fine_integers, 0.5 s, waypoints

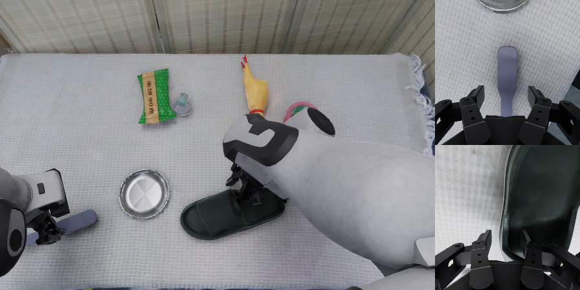R 416 -74 45, -20 46 -87, -97 -24 9, 40. L 328 343 112, 0 0 -100, -92 -40 0, 60. Camera 208 -28 863, 38 0 -92, 1 -100 1
41607,-7405,4549,-22055,17614,6628,4018,32760,34332,11247,-26265,17213,-9,5984

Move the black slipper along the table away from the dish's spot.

41597,-7295,4339,-21933,17643,6642,7,32768,34335,11257,-26264,17217,-5,6007
